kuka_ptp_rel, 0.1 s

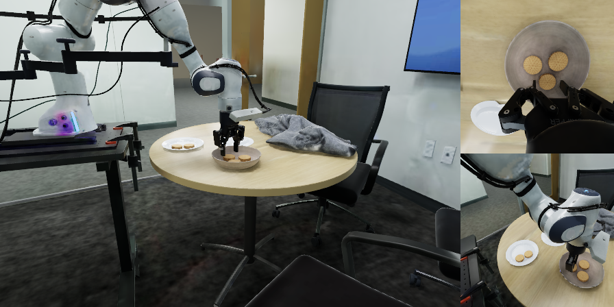R joints -37 46 16 -108 -23 151 -125, 577 -210 36, 0 0 -100, -88 -47 0, 64. Camera 326 -1248 415, 22 91 -34, 97 -24 0

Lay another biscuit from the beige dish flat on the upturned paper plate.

PTP_REL {A1 0.02, A2 0.30, A3 -0.09, A4 0.03, A5 -0.15, A6 0.25, A7 0.09}
GRIP(63.8)
